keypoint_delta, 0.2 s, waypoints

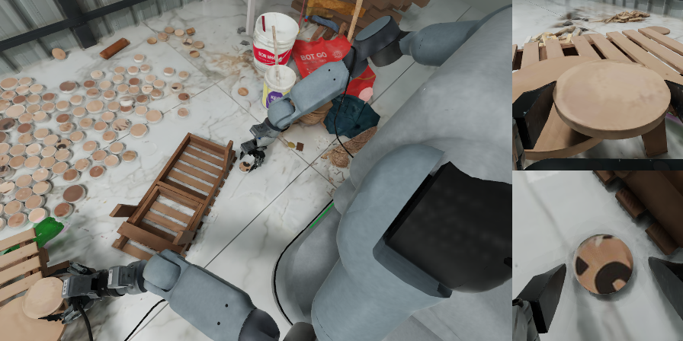R 70 912 503, -34 91 -22, -56 -1 83, 71. L -422 714 -2, -96 20 -19, -19 0 98, 87. Camera 933, 11 88 46, 99 -13 0

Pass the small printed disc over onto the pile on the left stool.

R500507498499499504504500497 L484503468501500488497499511
